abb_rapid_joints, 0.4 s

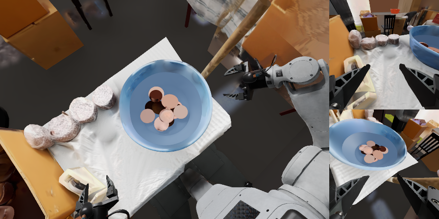R joints -127 -50 141 -121 4 23 78, 313 -355 201, 55 43 -72, 76 -61 22, 82. L joints 119 -82 -125 -134 7 48 -55, 354 296 168, 77 -24 -59, -29 -96 1, 82. Camera 268 23 831, 20 -17 -97, -65 -76 0
T_ROB_R: MoveAbsJ [-126.9,-49.9,141.2,-121.1,3.9,23.3,78.1], vmax, fine, tool0;
T_ROB_R: g_MoveTo 82.2;
T_ROB_L: MoveAbsJ [118.5,-82.2,-125.2,-134.0,6.8,48.3,-55.3], vmax, fine, tool0;
T_ROB_L: g_MoveTo 82.2;

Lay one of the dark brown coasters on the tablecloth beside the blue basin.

T_ROB_R: MoveAbsJ [-118.8,-21.7,124.0,-116.1,8.4,18.2,75.0], vmax, fine, tool0;
